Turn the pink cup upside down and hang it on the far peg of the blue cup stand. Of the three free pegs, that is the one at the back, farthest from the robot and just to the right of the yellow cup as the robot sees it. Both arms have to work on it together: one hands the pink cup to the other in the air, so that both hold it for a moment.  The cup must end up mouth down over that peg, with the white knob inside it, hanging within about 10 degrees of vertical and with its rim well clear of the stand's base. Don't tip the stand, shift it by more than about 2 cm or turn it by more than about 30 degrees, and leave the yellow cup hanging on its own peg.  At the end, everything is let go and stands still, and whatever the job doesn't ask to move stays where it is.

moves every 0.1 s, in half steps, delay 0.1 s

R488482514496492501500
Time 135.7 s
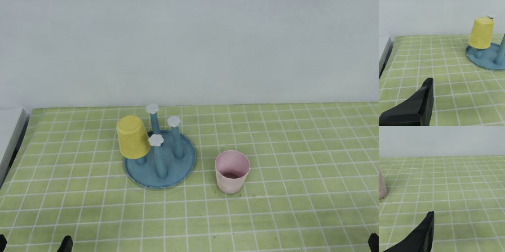C548 R583610289501536593600500499101 L438606290506531595600498495101

R478464526492484499500
R454442559489474498500
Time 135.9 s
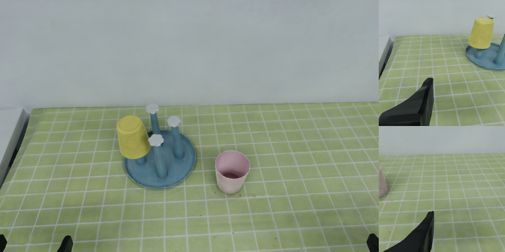C548 R582611289499539592600501501101 L438606290506531595600498495101

R438428584491466497500
R411442605491462496500
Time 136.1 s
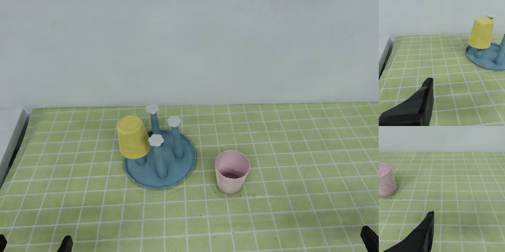C548 R579607293491543590600501509101 L438606290506531595600498495101

R395458615493460493500
R376488610493460493500
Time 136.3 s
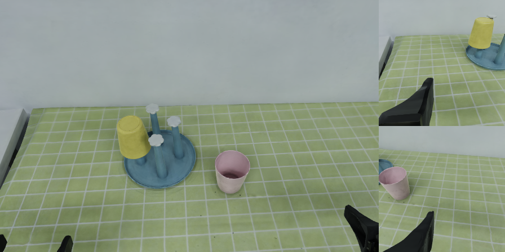C548 R571602302481547586598501521101 L438606290506531595600498495101

R368506603493462495500
R361528586493464495500
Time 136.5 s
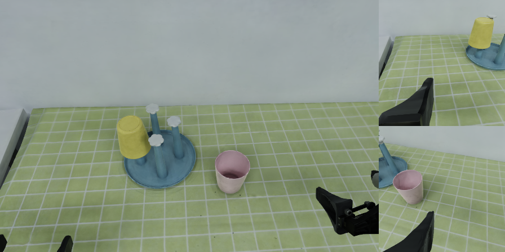C548 R561602310472551581595500532101 L438606290506531595600498495101

R357542575495464497500
R366552555495466497500
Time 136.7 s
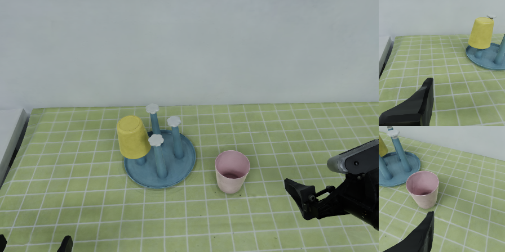C548 R550606317466555576591499542101 L438606290506531595600498495101

R375552539498470498500
R405540523500476500500
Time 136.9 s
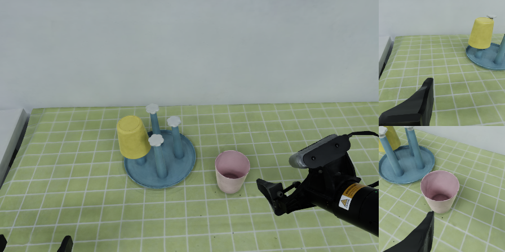C548 R540612321460558571587499550101 L438606290506531595600498495101

R432528516500484500500
R461512511500492502500
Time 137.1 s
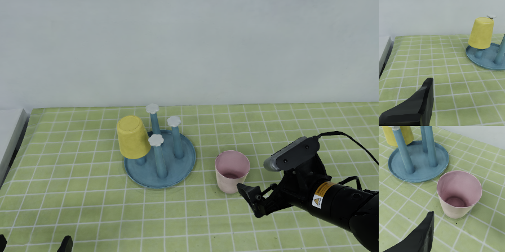C548 R532616322456559567583499556101 L438606290506531595600498495101

R479502508
R489496506
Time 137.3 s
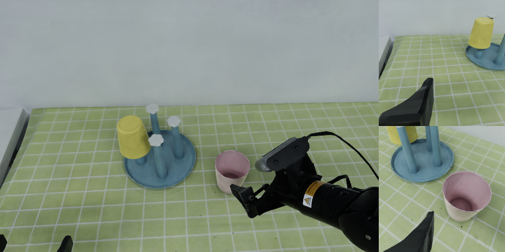C548 R530617323455560566582499557101 L438606290506531595600498495101

R493496505
R493496505
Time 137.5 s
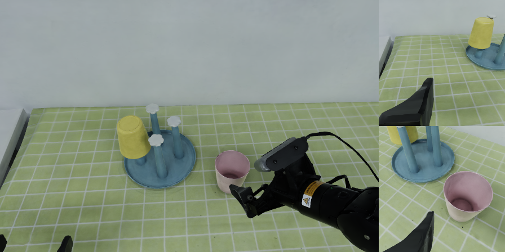C548 R530617323454560566582500557101 L438606290506531595600498495101

R493496505
R495496505
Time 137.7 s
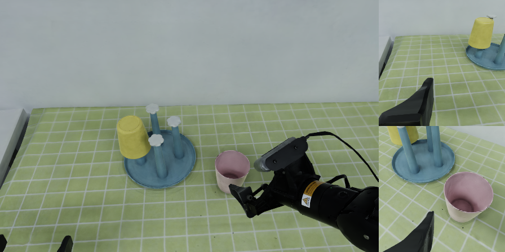C548 R530617323454559566582500557101 L438606290506531595600498495101

R496496503
hold
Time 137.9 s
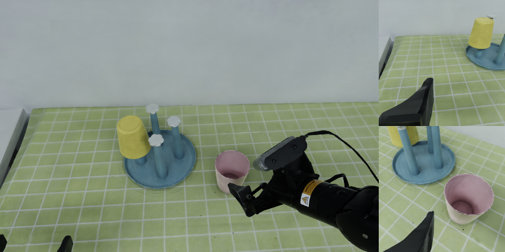C548 R529617324454559566582500557101 L438606290506531595600498495101

hold
hold
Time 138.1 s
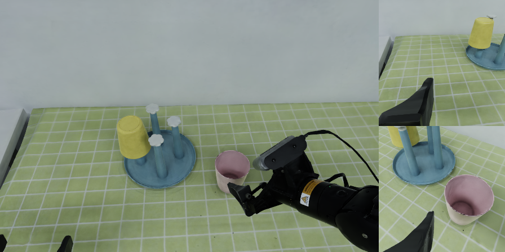C548 R529616324454559566582500558101 L438606290506531595600498495101

hold
R488516510
R477532520
R464552537502498500500
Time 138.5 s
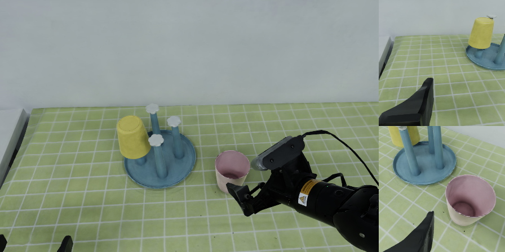C548 R528618325453559566581500558101 L438606290506531595600498495101

R458562548
R461554546
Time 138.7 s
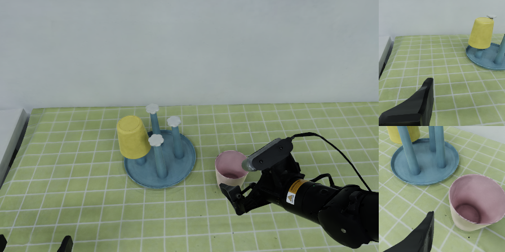C548 R525623328453559566581500559101 L438606290506531595600498495101

R470542538
R483524528
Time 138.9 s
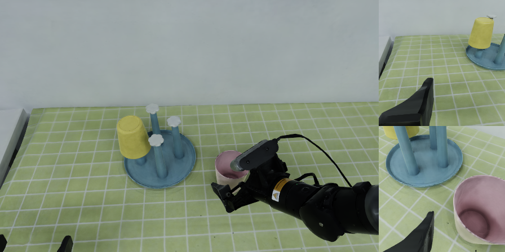C548 R521628331453559565581499559101 L438606290506531595600498495101

R489514518
R496506511
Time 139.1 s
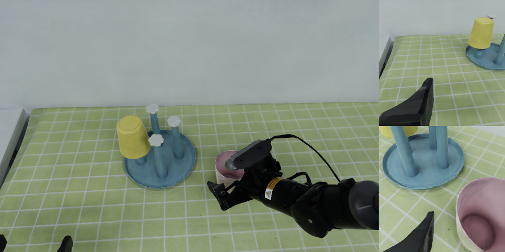C548 R520630333453559566581499559101 L438606290506531595600498495101

R501502506
R502500502500500500460
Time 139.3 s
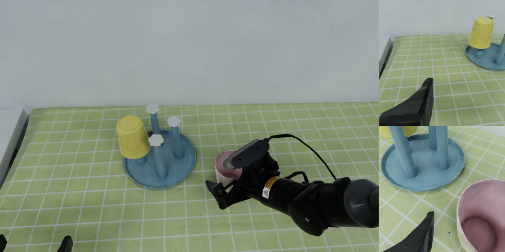C548 R519631334452559566581499559101 L438606290506531595600498495101

R502500502500500500460
R502500502500500500460
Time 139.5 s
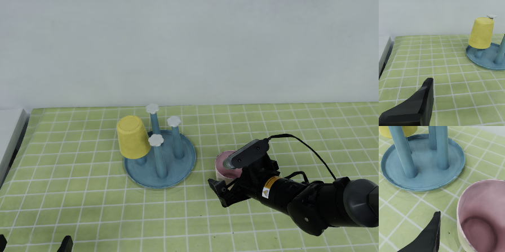C548 R519631334452558566581499559079 L438606290506531595600498495101

R502500502500500500460
R502500502500500500460
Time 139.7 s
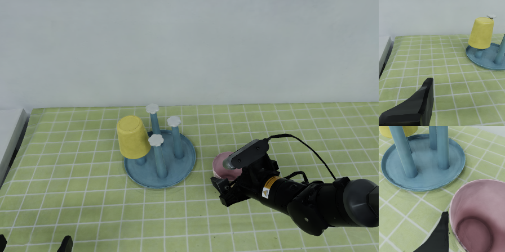C548 R519631334452558566581499559071 L438606290506531595600498495101

R502500502500500500460
hold
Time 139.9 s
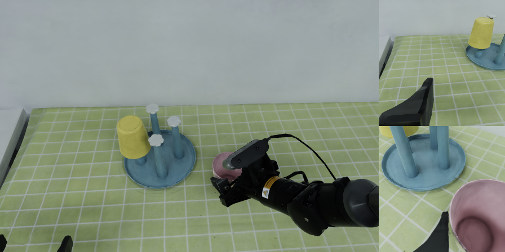C548 R519631334452558565580499559071 L438606290506531595600498495101

hold
hold
